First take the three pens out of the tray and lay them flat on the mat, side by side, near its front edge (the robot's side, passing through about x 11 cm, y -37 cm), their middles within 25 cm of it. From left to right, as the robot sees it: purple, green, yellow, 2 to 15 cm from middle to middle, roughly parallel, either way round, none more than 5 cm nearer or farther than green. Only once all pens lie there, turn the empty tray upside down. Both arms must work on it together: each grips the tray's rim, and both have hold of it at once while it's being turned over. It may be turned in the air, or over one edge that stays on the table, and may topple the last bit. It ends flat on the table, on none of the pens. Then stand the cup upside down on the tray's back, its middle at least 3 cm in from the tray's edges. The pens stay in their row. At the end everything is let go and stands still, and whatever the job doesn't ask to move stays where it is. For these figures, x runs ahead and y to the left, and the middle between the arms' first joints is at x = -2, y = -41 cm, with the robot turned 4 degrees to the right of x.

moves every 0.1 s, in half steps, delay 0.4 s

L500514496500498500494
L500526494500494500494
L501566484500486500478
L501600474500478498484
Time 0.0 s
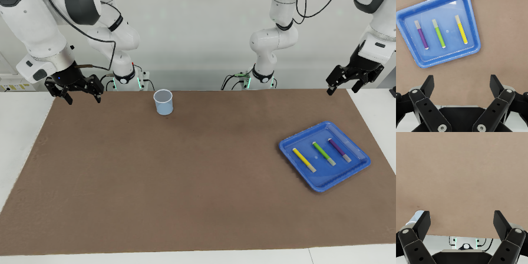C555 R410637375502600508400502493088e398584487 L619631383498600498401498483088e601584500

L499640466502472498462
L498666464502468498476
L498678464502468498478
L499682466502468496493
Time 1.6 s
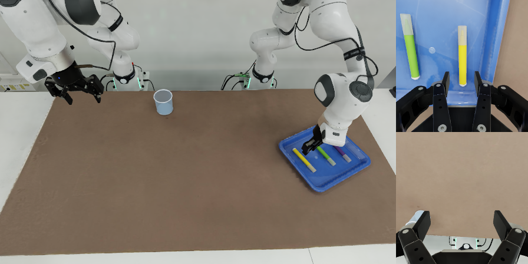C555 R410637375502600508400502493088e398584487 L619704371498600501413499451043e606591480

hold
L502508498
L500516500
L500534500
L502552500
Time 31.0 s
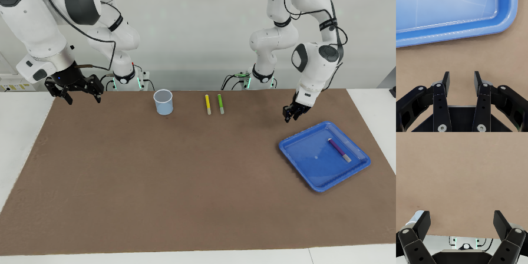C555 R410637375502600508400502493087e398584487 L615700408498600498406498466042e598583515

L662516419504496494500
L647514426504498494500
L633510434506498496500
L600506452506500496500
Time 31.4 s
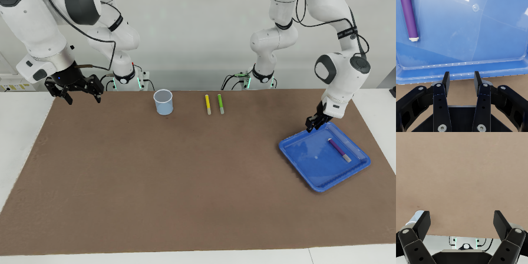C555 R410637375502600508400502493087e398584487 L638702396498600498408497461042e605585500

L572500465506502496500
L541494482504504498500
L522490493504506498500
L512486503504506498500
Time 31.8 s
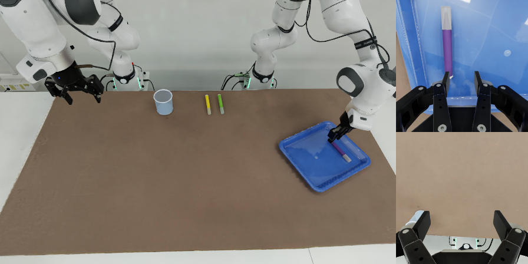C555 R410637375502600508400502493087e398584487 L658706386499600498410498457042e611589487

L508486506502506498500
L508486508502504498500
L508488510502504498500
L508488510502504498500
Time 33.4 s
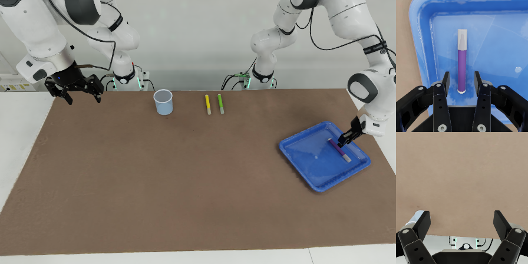C555 R410637375502600508400502493087e398584487 L663706383499600499410499457042e614592481

L496494506
L496494506
L498494506
L500494506
L502494506
L500496506
L500500504
L498502504
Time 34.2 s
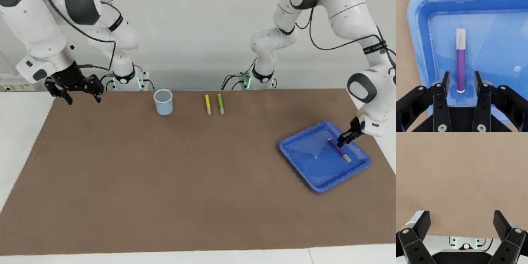C555 R410637375502600508400502493087e398584487 L663705383499600500409499458042e614592482

L498504504
L498504504
L498504504
L498504504
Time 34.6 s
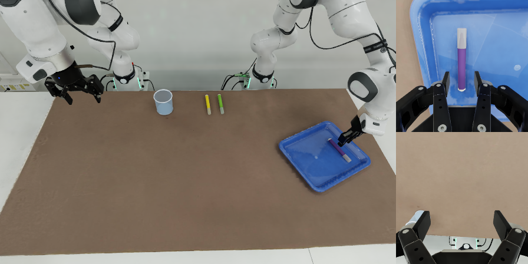C555 R410637375502600508400502493087e398584487 L663705384500600500409500458042e614591482

L498504504
L498504502
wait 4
L500508500
L500514500
L502534498
L502550494
L504554492
L505554488
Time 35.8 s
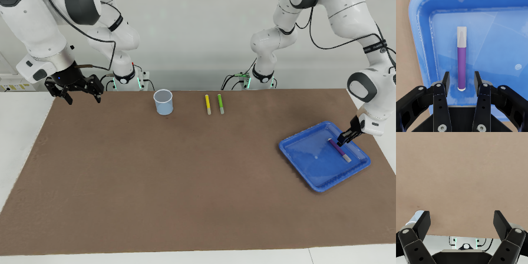C555 R410637375502600508400502493087e398584487 L662705384499600500409500458042e614591482

L507548486
L507542484
L507538482
L505536484
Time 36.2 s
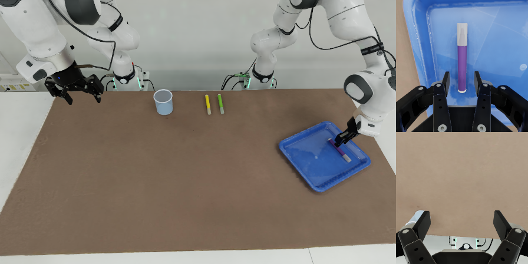C555 R410637375502600508400502493087e398584487 L662710386500600500409500458042e614592481

L505532484
L505528484
L505522484500500500460
L505518482498500500460
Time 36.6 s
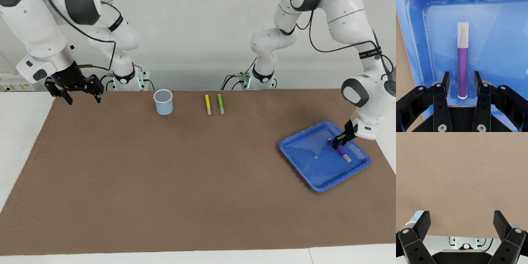C555 R410637375502600508400502493087e398584487 L662714386500600500409500458042e615593480

L505516482498500500460
L505516482498500500475
L505516484500500500486
L507516484500500500486
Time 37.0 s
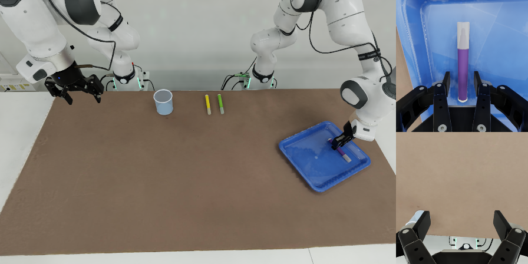C555 R410637375502600508400502493087e398584487 L662715386500600501409500458026e615593479

L507516484500500500486
L507516484
L507516484
L507516484
L507516484
L507502484
L507490484
L507458484
L505426488
L502418492
L500418500
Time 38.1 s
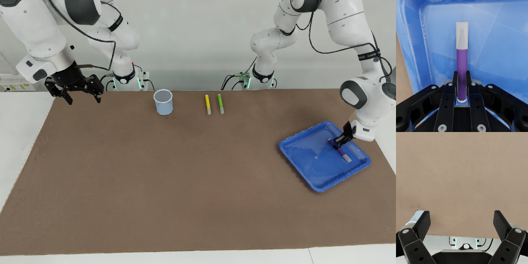C555 R410637375502600508400502493087e398584487 L662715385500600500409500458015e615593479

L498436506
L496456510
L495472512
L495480512
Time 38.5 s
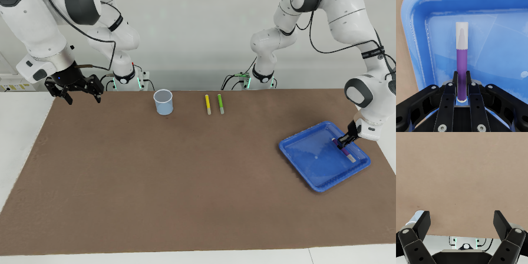C555 R410637375502600508400502493087e398584487 L663708382500600500409500459015e615593479

L497482512
L498482510
L498484508
L500488506
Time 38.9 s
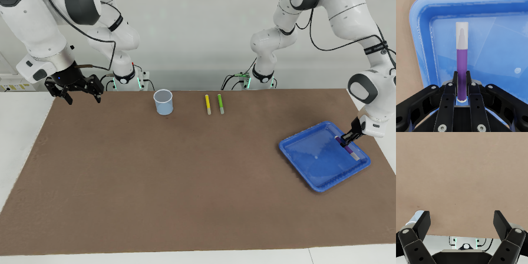C555 R410637375502600508400502493087e398584487 L663705382500600500409500459015e614592481

L500490506
L500492506
L500492506
L500492506
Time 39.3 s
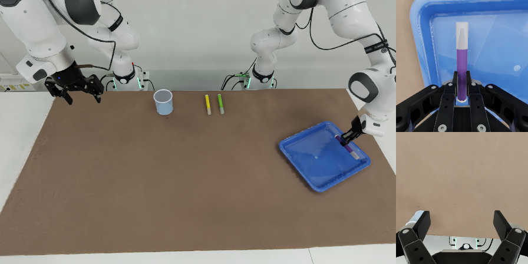C555 R410637375502600508400502493087e398584487 L663704383500600500409500459015e614592481

L500492506
L500492506
L500494504
L500496504
hold
L500502504
L500504504
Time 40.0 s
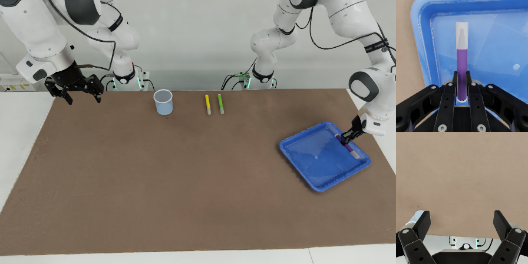C555 R410637375502600508400502493087e398584487 L663703383500600500409500459015e614591482

L500504504
L500504504
L500504504
L500504504
L500504502
L500504502
hold
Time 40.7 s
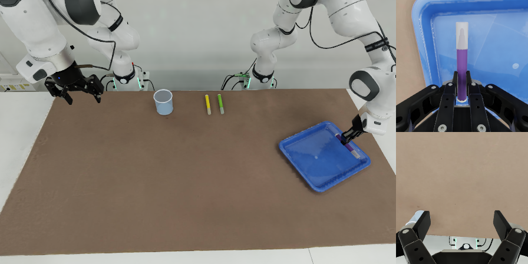C555 R410637375502600508400502493087e398584487 L663702383500600500409500459015e614591482

hold
hold
L490500506
L477498513498502500490
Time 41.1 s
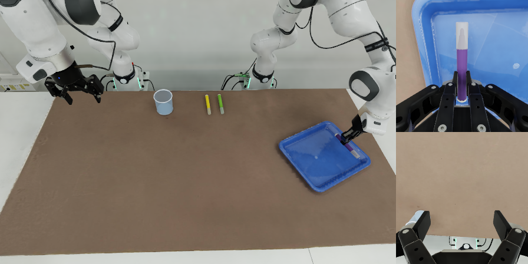C555 R410637375502600508400502493087e398584487 L663703384500600501409500458015e613591483

L445496532498504500490
L412490548498508500490
L375486567496510500490
L352482582496512498490
L342482593494514498490
L340482599494514498490
L342484599494514498490
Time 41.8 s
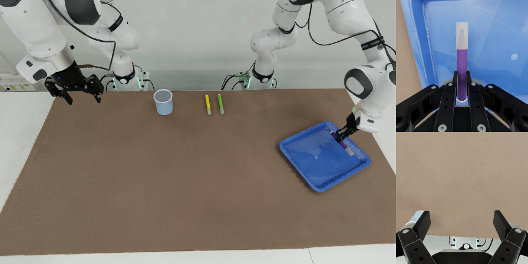C555 R410637375502600508400502493087e398584487 L654703389499600502408500460015e610588489

L346484599494512498490
L348486595494512498490
L348488593492512500490
L344490591492512502490
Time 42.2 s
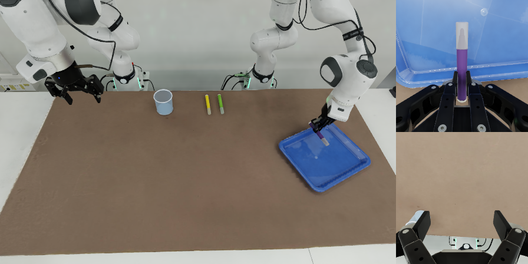C555 R410637375502600508400502493087e398584487 L631701402499600503406500467015e603584504

L340490591492512504490
L338492591494512504490
L338492591494512504490
L340494593496512506490
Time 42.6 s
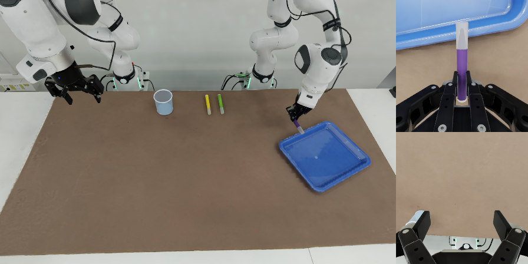C555 R410637375502600508400502493087e398584487 L609701417502600503404503473015e597583521

L340496593496512506490
L340498593496510506490
L340500593496510506490
L346508589496512506490
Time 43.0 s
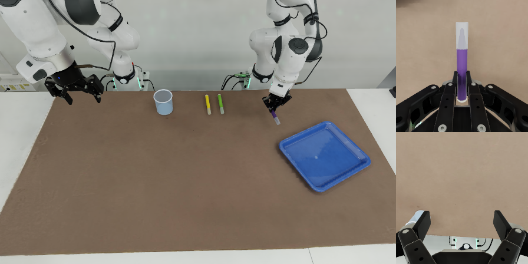C555 R410637375502600508400502493087e398584487 L586701430502600502402503480015e594585536

L352518586498512506490
L383540567498508506490
L410560546498506506490
L441566523498504508490
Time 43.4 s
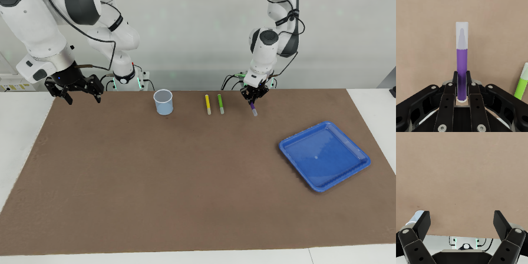C555 R410637375502600508400502493087e398584487 L564703444503600501401503486015e596588545

L457568512502502508490
L464552504504500508490
L464536502506500508490
L462522500506500508490
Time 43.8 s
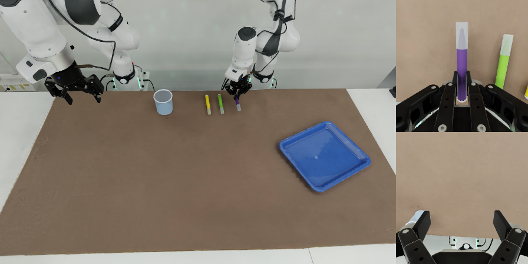C555 R410637375502600508400502493087e398584487 L552710452504600498401504490015e597588547

L464512500504500508490
L464506498504498508528
L464506498502500508528
L464506498502500508528
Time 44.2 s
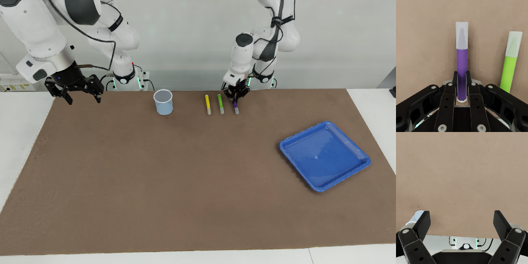C555 R410637375502600508400502493087e398584487 L552716453504600499401503490015e595587543

L464506500504500508517
L466506501504498508505
L466506501504498508500
L466506501504498508500
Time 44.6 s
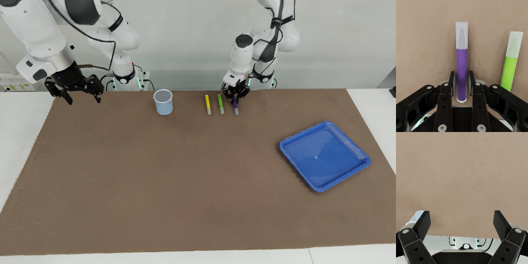C555 R410637375502600508400502493087e398584487 L551716453503600498401503490037e595587542

L466504501504500508500
L466504501504500508500
L470504501504500506500
L470502499502502506500
L472500499502502506500
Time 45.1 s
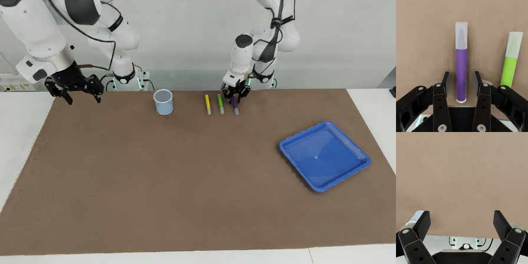C555 R410637375502600508400502493087e398584487 L551716453503600499401503489043e595587542

L472500499502502506500
L472500499502502506500
L472500499502502506500
L474500499502502506500
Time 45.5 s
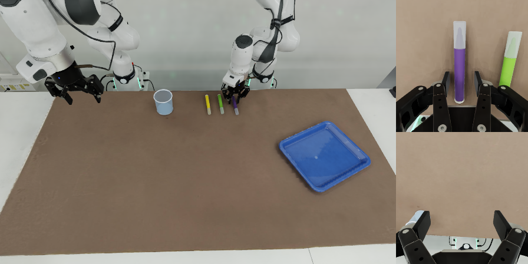C555 R410637375502600508400502493087e398584487 L550717453502600499401502489043e595586541

L474500501504502506500
L474500501504502506500
L474500501504502504500
L474500501504502504500
L474500501
L474500499502502504500
L474500499
L476500499
L478498499
L478498497
L478498497
L478498497
L478498497
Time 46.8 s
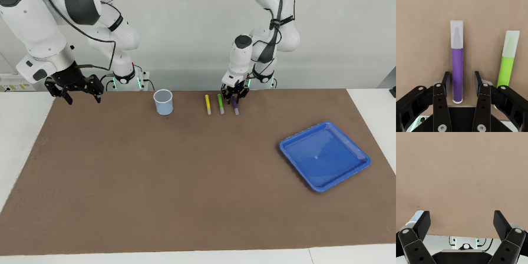C555 R410637375502600508400502493087e398584487 L550717453502600499401502490043e594586541

L480498497
L482498499
L488500499
L492500500
L494500500
L494500500
L494500500
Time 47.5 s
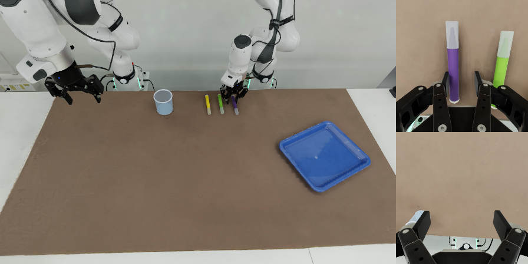C555 R410637375502600508400502493087e398584487 L548717453501600499401501490043e594586540

L494500500
L496500502
L496500502
hold
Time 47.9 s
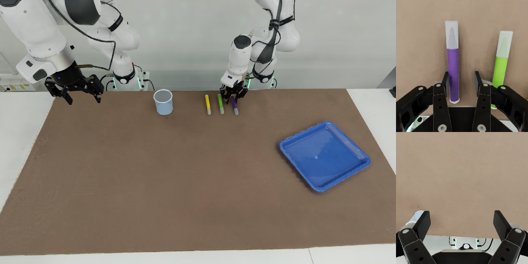C555 R410637375502600508400502493087e398584487 L548717453501600499401501490043e594586540

hold
hold
hold
hold
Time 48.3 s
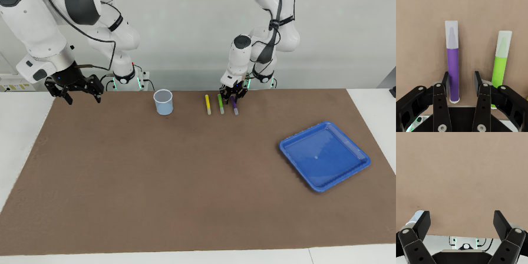C555 R410637375502600508400502493087e398584487 L547717453501600499401501490043e594586539

hold
hold
hold
L500490498
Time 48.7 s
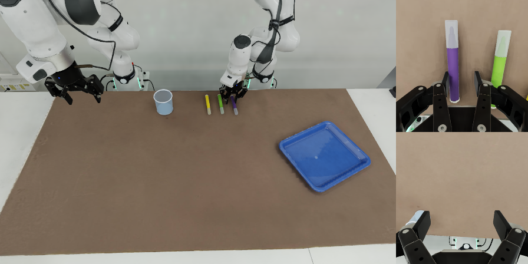C555 R410637375502600508400502493087e398584487 L547717453501600499401500490043e594586539

L500480498
L502452498
L504426500
L529398485500498504500
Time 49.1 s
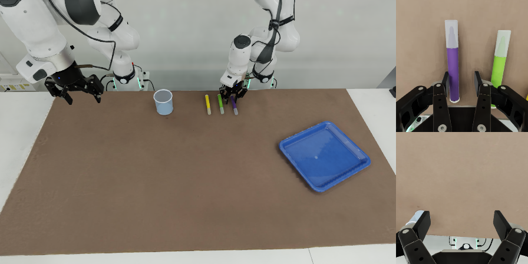C555 R410637375502600508400502493087e398584487 L547717453500600499401500490043e594586540

L555378468494496508500
L601398440489494512500
L636426420485492515500
L660456407483490515489
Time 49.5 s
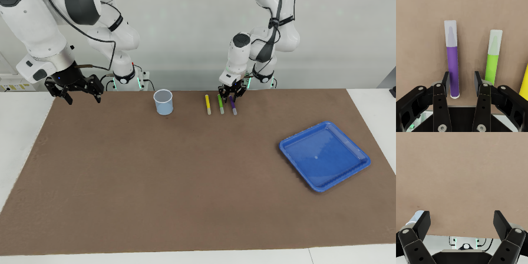C555 R410637375502600508400502493087e398584487 L545711452499600502401499490043e595587542

L670478405485490515489
L668490405485490515490
L662494405485490515500
L658498403487490515500
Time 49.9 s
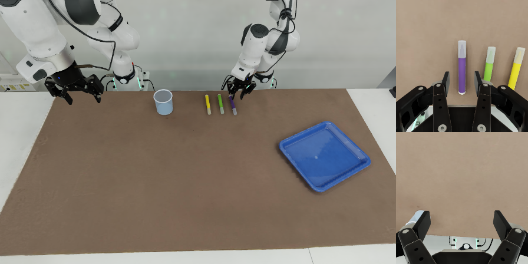C555 R410637375502600508400502493087e398584487 L556698440488599497402488486042e598588547

L652500401489492516500
L653498399491492518500
L651496396491490522500
L656496403491488526500
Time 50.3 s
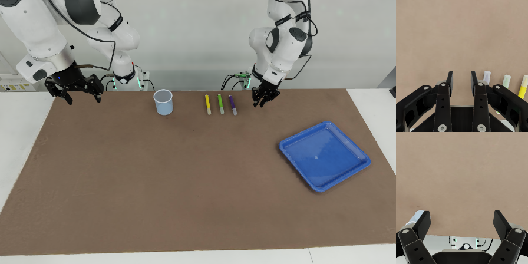C555 R410637375502600508400502493087e398584487 L579696426478597487405476481031e600587543

L660498409489488526500
L667500425487488527500
L669498441487488529500
L674498466487488531500
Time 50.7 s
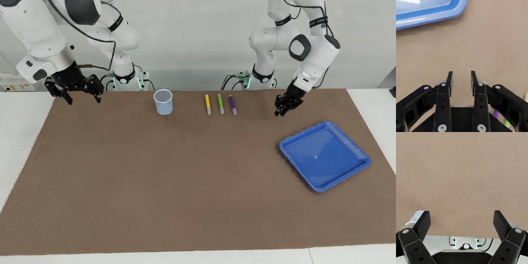C555 R410637375502600508400502493087e398584487 L601695412468592480410464478031e603584531

L675498482487488533500
L674500508484488535500
L673502528482488535500
L666504551483488533500
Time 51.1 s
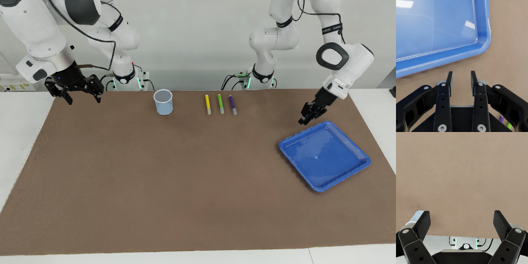C555 R410637375502600508400502493087e398584487 L625696402456585469418448474031e608583516

L661506567483488533500
L657506577483488533500
L655508579483488533500
L641524572485488531500
